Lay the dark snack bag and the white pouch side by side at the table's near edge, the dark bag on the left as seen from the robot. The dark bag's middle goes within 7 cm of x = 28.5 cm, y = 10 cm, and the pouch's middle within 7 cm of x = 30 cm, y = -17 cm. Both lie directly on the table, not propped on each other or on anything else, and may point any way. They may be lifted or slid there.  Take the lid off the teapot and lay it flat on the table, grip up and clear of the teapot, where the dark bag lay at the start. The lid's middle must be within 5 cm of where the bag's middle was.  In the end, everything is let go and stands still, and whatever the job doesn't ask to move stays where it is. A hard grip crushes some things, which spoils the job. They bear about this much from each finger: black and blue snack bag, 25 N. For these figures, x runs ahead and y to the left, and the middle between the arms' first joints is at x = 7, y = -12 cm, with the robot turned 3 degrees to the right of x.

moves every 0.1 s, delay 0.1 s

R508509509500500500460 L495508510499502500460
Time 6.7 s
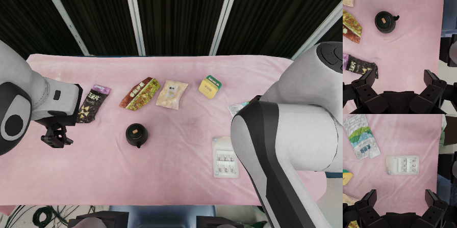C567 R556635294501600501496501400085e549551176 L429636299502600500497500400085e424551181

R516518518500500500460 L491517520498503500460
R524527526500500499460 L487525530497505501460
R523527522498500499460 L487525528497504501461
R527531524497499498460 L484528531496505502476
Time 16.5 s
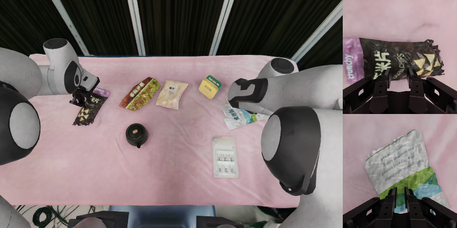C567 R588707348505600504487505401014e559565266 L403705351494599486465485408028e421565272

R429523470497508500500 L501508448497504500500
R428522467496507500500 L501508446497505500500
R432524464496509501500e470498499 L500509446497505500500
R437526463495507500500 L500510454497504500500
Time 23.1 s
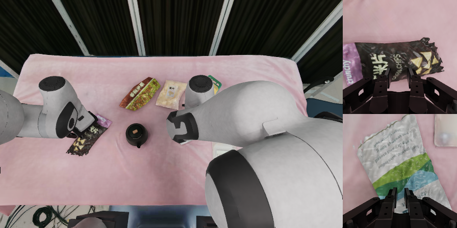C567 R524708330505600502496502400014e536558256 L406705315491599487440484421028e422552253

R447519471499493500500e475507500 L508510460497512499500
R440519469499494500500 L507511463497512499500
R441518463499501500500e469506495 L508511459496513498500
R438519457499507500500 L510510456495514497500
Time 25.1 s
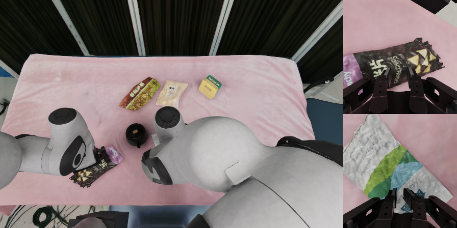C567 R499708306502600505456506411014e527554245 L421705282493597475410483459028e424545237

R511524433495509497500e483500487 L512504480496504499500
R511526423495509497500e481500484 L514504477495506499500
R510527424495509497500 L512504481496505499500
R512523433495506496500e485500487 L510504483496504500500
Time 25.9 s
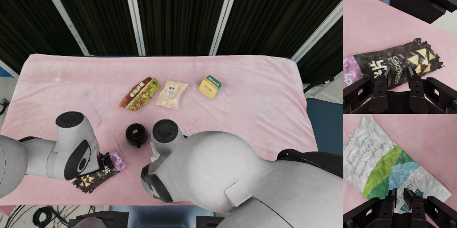C567 R497708296502600505449505414014e526552240 L425705277493596471407483467028e426545235

R513523424495503496500 L517505475495507499500
R514524426495503496500e482501486 L516505476495506499500
R513526428495502496500e480502488 L512505480496505500500
R514522431494501495500 L512505480496505500500
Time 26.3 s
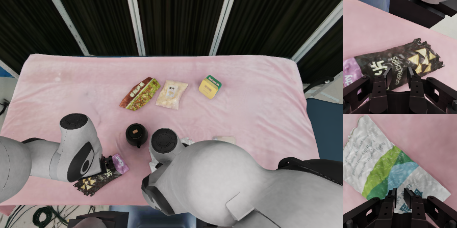C567 R495708288501600505448505415014e527551238 L427705274492595469406483471028e426545234

R517523447494501494500 L509505483497504500500
R518526446494501494500e479506495 L511505481497505500500
R517526441494501494500e478505493 L512504481497505499500
R516522442494500493500e481503490 L512503481497505499500
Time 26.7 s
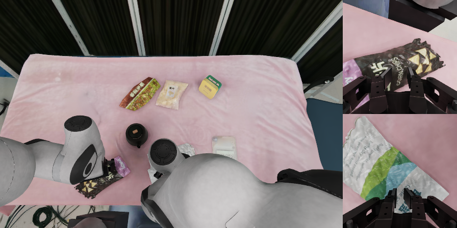C567 R494708283500600505447504415014e527550235 L429705271492594468405483474028e427545234

R516523442494500493500 L511503482497505500500
R518524441494500492500e479504490 L510503484497504500500
R517525440494500493500e477505490 L509503486498503500500
R518522446494500493500 L508503487498503500500
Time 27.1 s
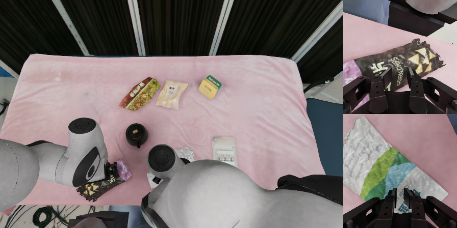C567 R493708278500600505447504415014e527550233 L431705268491593466404483479028e428545233

R520525447494501493500e476506493 L508503488498503500500
R519525446494500493500e475506491 L508504487498503500500
R520524452495500493500 L507504488498503500500
R522524460495499492500e477507497 L506504489
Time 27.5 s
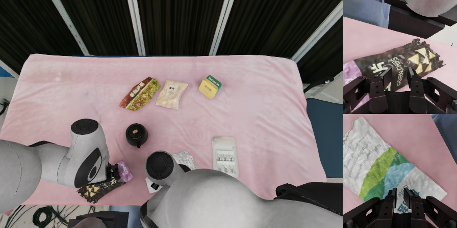C567 R492708273500600504446503416014e527549231 L432705267490593465403483481028e428545233

R523523463495499493500e476507497 L505504490
R523522465495499493500e476508498 L505504491
R523523466495499493500e476508498 L505504491
R500500500500500500500 L500500500500500500500
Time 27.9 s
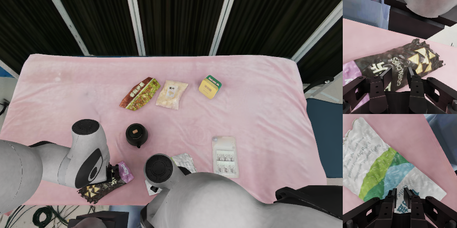C567 R492708271500600503446503416014e527549230 L433705267490593464403483482028e428545233

R500500500
R500499502 L500499500
R500498502 L500498501
R500498502
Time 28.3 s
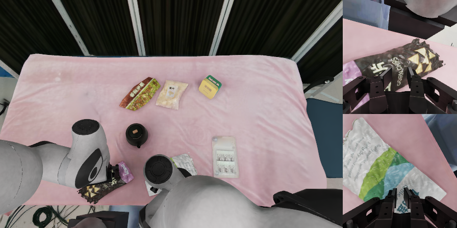C567 R492708270500600503446503416014e527549229 L433705267490593464403483482028e428545233

R500498502
R500499502e505499503
R500499502e505499503
R500499502
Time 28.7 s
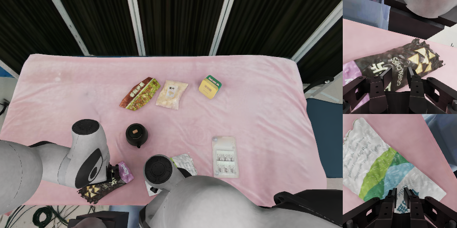C567 R492708270500600503446503416014e527549229 L433705266490593464403483482028e428545233

R500499502
R500499502
R500499502
R500499502
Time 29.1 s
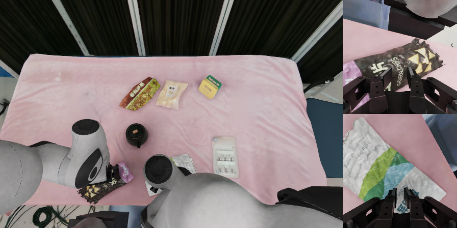C567 R492708270500600503446503416014e528548230 L433705266490593464403483482028e428545232

R500487504 L500486503500499501500
R500475507 L500473505500497501500
R504462512 L501466507502492503500
R505451518 L502463512505488505500
R504449519501501503500 L502465514506486506500
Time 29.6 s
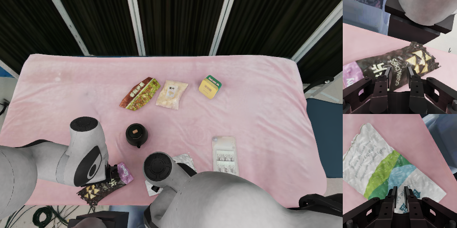C567 R494704272503600502447503416014e533547227 L432701265491592461404481478028e428544227

R510451523501501503500 L502467514506483507512
R518456526501501503500 L502469513506482508512
R522463527501500503500 L502471513506483508511
R527467529501499503500 L504472516507482508500
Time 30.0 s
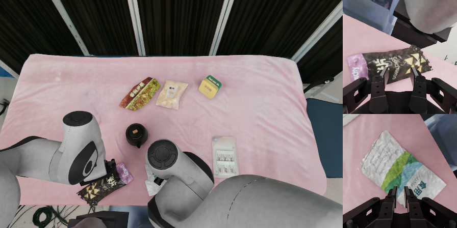C567 R498692277503600502445503416014e548544220 L433693267492592462410477463039e427543216

R529470530500498503500 L505473518507481508500
R528472529500498503500 L504474519507482508500
R529472530500498503500 L506477522507482508500
R529471531500497502500 L507480525508481507500
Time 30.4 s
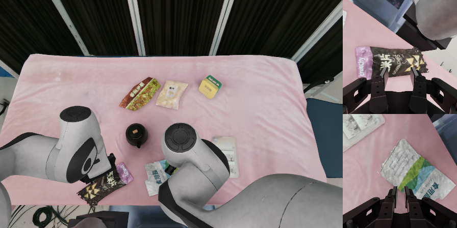C567 R507685284502600502444503417014e558543215 L435687269492593464419473447040e426543209

R528472529500497502500 L508483526508482507500
R528472530500497502500 L509487527508482507500
R529471531500497503500 L510490528508481506500
R528473529500497503500 L510492528508482506500
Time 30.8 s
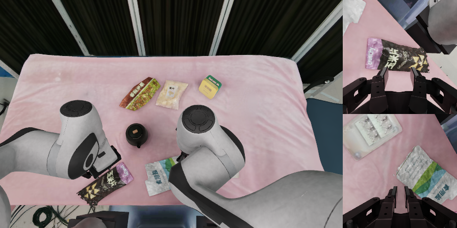C567 R516678291502600501445502417014e563544211 L438684274493595468431472433040e427544207

R530472530500497503500 L511495530508481506500
R531472530500497503500 L511498532508481505500
R529473529500497502500 L512500531508481505500
R519479521500497502500 L514502535508479505500
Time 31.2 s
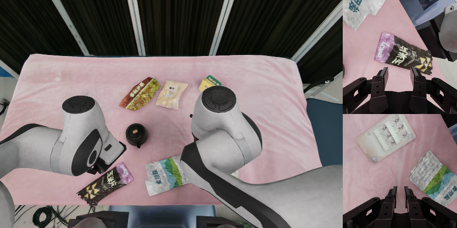C567 R526672299502600500445501417014e566545209 L441682279493596473445474420040e428544207

R509486514500497502500 L517504538508476505500
R501492507500497502500 L520505541508474505500
R498495504500497502500 L521506542508473504500
R497495504501497503500 L522507542508473503500
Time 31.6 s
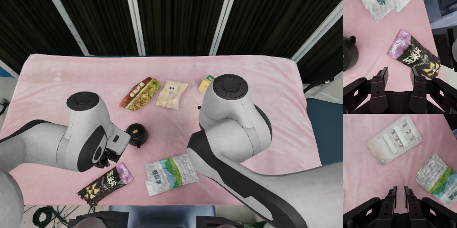C567 R530669302502600499445501417014e567545209 L444682286494598479466479408040e430543210

R497495504501497503500 L522507543509473503500
R497495504501497503500 L522506542508472502500
R497495504501497503500 L523506542508472502500
R497495504501497503500 L523505543508472501500
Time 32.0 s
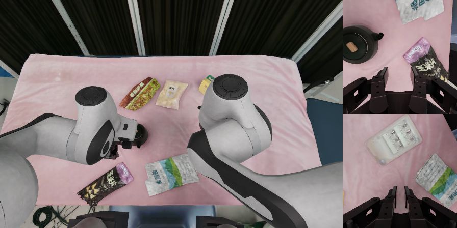C567 R530669302502600499445501417014e567545209 L450683294496599486492486401040e431543217

R497495504501497503500 L523505543508472500500
R497495504501498503500 L522506541508474500500
R497496503 L520506538507477500500
R496497502 L517505534506481500500
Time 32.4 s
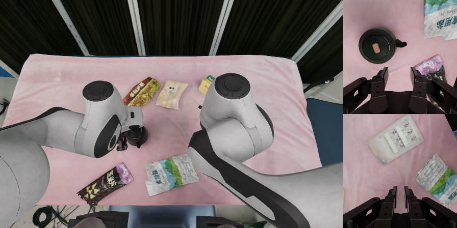C567 R531668303501600500446501416014e568545208 L455684303498600492519492402040e432544223

R495499501 L512504528505487500500
R495500500 L510503526504490500500
R495500500 L509503524504491501500
R495500500 L509503524505491501500
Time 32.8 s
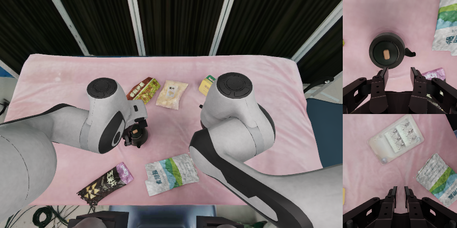C567 R531667303501600500446501416014e569545208 L458684307500600494533495406040e433544227

R496500500 L509503524505491501500
R496500500 L509503523505492501500
R496500500 L509503523504492501500
R496500500 L507503522504494501500
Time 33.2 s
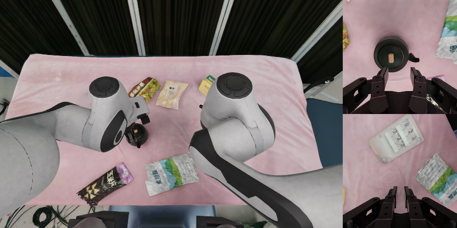C567 R531667303501600500446501416014e569545208 L460685309501600497541497409040e433544229

R496500500 L506503520503496501500
R496500500 L505503518503498501500
R496500501 L504502516503499501500
R497500501 L504502516503499501500
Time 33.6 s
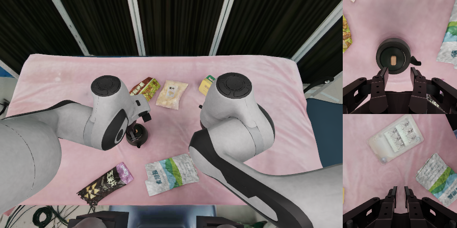C567 R530667303500600500447500415014e569545208 L461685311501600497545497411040e433544230

R498500501 L504502515503499501500
L504502515503499501500
L504502515503500501500
L504502515503500501500
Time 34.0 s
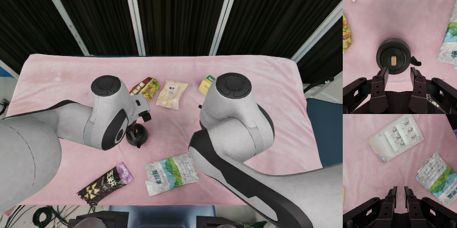C567 R530667303500600501447500415014e569545208 L461685311501600497545497411040e433544230

L504502515503500501500
L504502515503500501500
L504502515503500501500
L504502515503500501500
L503502513
L503502509
L501501505
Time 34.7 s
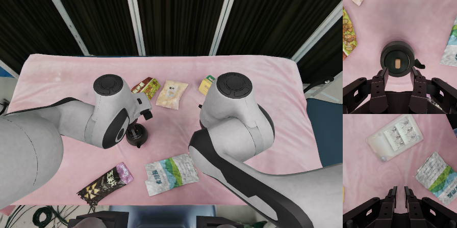C567 R530667303499600500446500416014e569545208 L462685314500600500545500411040e433545232

L500500502
hold
hold
hold
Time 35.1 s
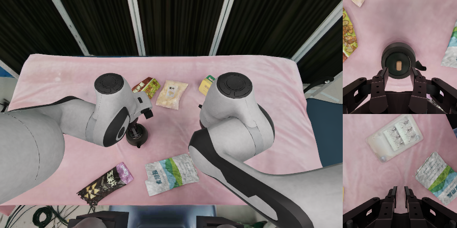C567 R530667303499600500446500416014e569545208 L462686314500600499545499411040e433545233

L500505501501502501500
L500511501500504500500
L501515500500505500500
L501514499499504500500
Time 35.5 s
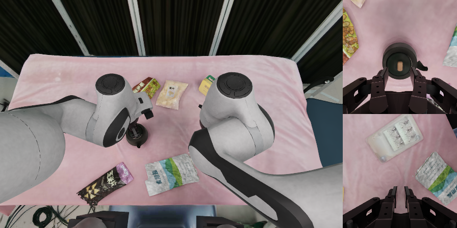C567 R530667303499600500446500416014e569545208 L462686315500600501544501410040e433545234

L500513499499503500500
L500512500
L500510501500502499500
L500508501
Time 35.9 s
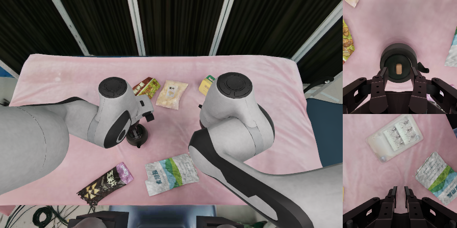C567 R530667303499600500446500416014e569545208 L462690315500600500541500409040e432546238

L499509501
L499510500
L498508500
L498506500
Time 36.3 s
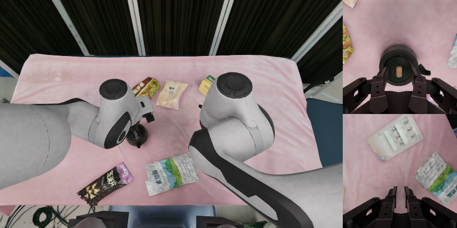C567 R530667303499600500446500416014e569545208 L463692315500600500540500408040e432547240

L498503500
L498501501
L498501501
L498500501
L498501501
L498501501
L498501501
L498501501
L498501501
L498501501
L498501500
hold
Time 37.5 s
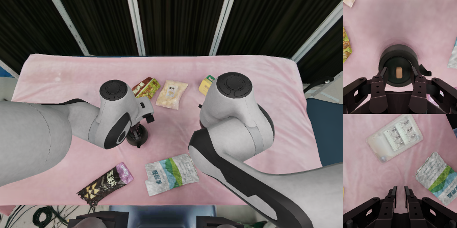C567 R530667303499600500446500416014e569545208 L462693315500600500540500408040e432547242

hold
hold
hold
L500500500500500500460
L500500500500500500460
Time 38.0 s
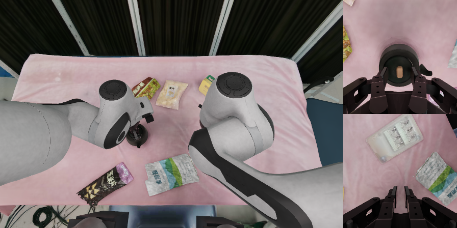C567 R530667303500600500446500416014e569545208 L462693315500600500540500408038e432547242

L501500500500500500463
L501500500500501500478
L501500499500501500490
L501500499500501500490
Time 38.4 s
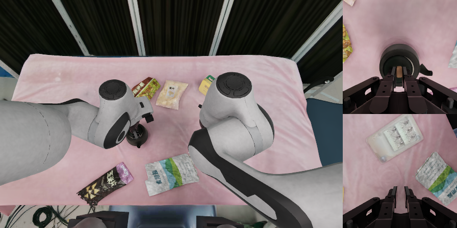C567 R530667303500600500447500416014e569545208 L462693315500600500540500408010e432547241

L501500499500501500490
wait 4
L500483499
L500467499
L488461507
L476457514
L470461516
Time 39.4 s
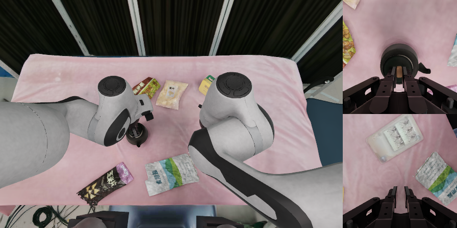C567 R530667303500600500446500416014e569545208 L461690317500600500539500408010e432546239

L463474518
L460487518
L459496519
L471499513
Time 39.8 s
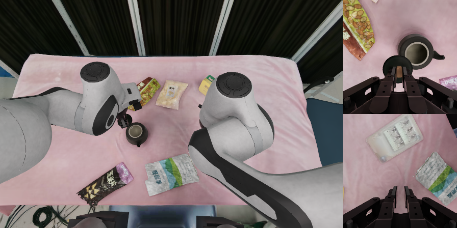C567 R530667303500600500446500416014e569545208 L451683324499600502539502408010e430545236

L472502515
L471505519
L466506524
L472505520
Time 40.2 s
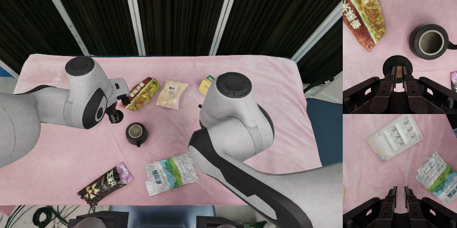C567 R530667303500600500446500416014e569545208 L442684329500600502540502408010e428546239

L469505521
L468505522
L464505525
L472503520
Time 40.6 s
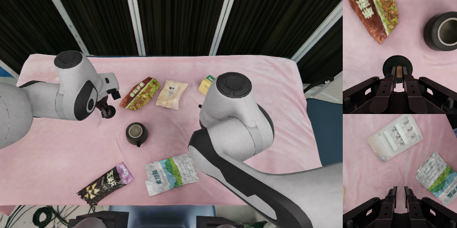C567 R530667303500600500446500416014e569545208 L433686335500600502540501408010e425548245

L470504521
L469504522
L464504525
L471502520
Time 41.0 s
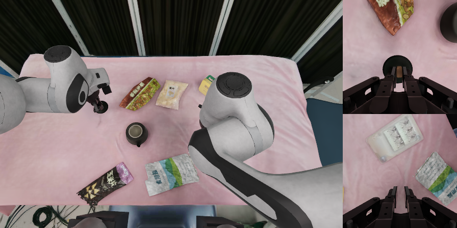C567 R530667303500600500446500416014e569545208 L423688341500600502540502408010e422550251

L470506520
L470509521
L469511523
L475508519
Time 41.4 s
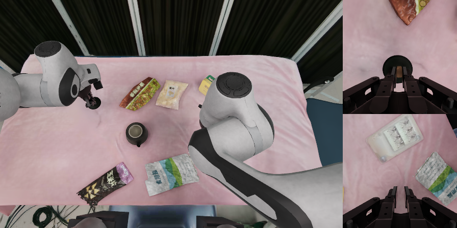C567 R530667303500600500446500416014e569545208 L415690346500600502540502408010e419553256

L481513514
L489515510
L493516507
L494514507
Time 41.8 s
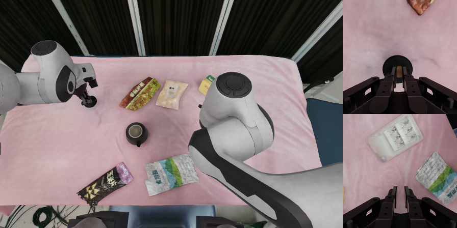C567 R530667303500600500446500416014e569545208 L408696351500600500540500408010e416557262

L494511508
L495506507
L496504506
L497503505
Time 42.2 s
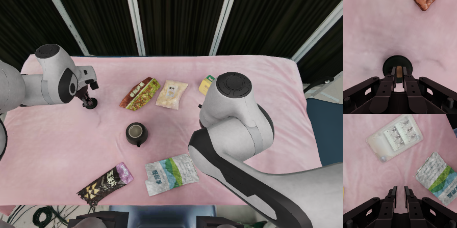C567 R530667303500600500446500416014e569545208 L407701351500600499540499408010e415560266

L498503505
L498504505
L498504505
L498501505
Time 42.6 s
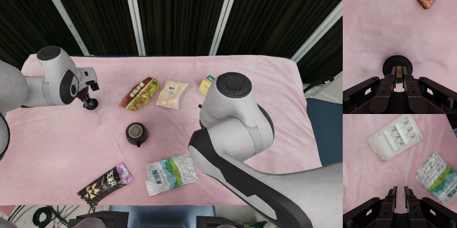C567 R530667303500600500446500416014e569545208 L407704351500600499540499408010e414561267

L498499505
L499496505
L499496505
L499496504
L499496504
L499496504
L499496504
L499496504
L499496504
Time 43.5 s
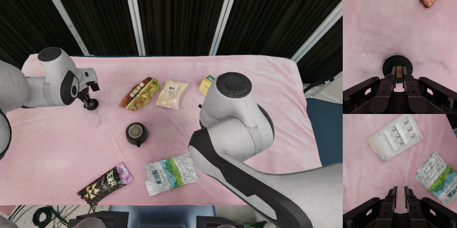C567 R530667303500600500446500416014e569545208 L407705352500600499540499408010e414562268

L499497503
L499497501
hold
hold
